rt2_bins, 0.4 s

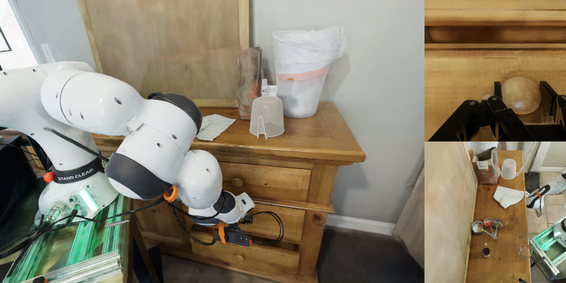R 474 15 -394, 30 44 -84, -82 57 0, 47. Camera 234 -586 355, 23 85 -47, 95 -31 -10

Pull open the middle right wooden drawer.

0 106 97 128 128 128 128 233
